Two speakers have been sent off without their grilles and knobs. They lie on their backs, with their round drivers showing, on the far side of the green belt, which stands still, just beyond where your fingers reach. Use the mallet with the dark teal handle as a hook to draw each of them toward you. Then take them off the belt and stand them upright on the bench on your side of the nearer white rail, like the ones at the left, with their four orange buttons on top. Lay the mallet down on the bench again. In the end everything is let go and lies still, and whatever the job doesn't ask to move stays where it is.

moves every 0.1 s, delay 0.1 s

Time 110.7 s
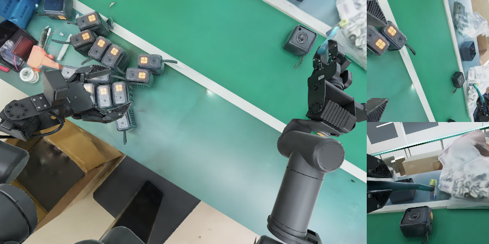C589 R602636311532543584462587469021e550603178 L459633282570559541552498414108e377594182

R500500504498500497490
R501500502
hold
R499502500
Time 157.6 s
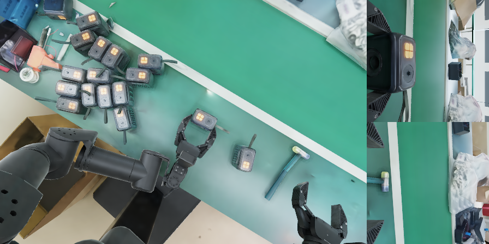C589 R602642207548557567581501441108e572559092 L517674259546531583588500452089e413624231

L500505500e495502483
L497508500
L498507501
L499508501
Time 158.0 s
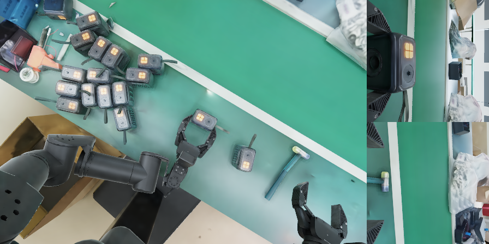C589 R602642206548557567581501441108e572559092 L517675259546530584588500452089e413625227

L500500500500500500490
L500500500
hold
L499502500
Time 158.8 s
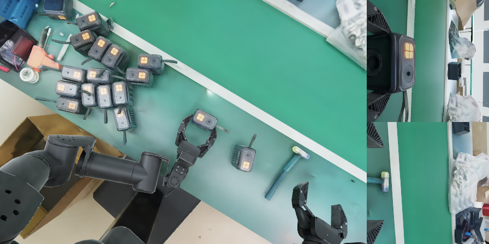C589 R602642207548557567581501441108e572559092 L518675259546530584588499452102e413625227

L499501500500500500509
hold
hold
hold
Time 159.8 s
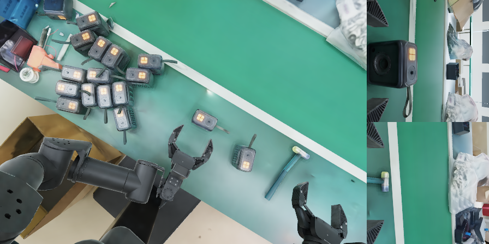C589 R602642207548557567581501441108e572559092 L512667248547528584587500451108e407623223

L490456486
L496469498
L499490500e495498492
Le497499492
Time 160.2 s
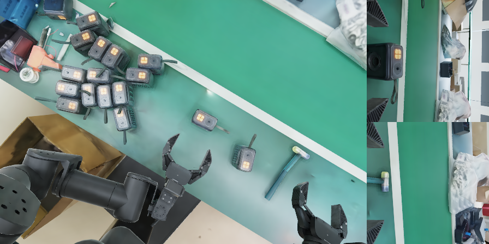C589 R602642207548557567581501441108e572559092 L509656244546530583588499452108e400621217

hold
hold
hold
hold
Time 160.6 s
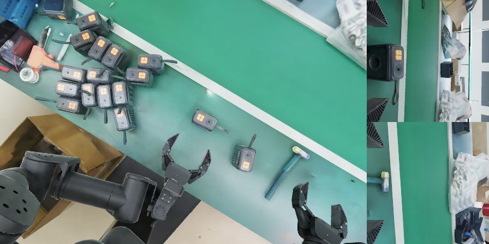C589 R602642207548557567581501441108e572559092 L509656244546530584588499452108e399621216

hold
hold
hold
hold
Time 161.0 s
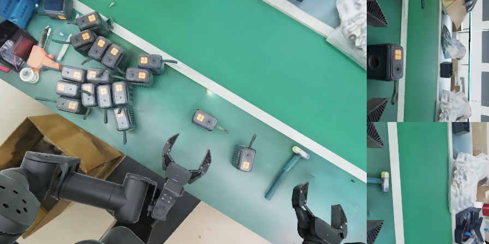C589 R602642207548557567581501441108e572559092 L509656244546530584588499452108e400621216

hold
hold
hold
hold
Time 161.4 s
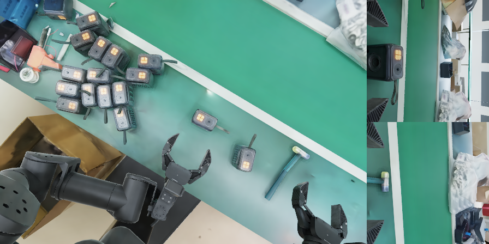C589 R602642207548557567581501441108e572559092 L509656244546530584588499452108e400621215

hold
hold
hold
hold
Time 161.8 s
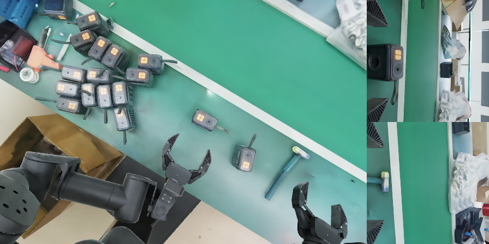C589 R602642207548557567581501441108e572559092 L509656244546530584588499452108e400621215

done
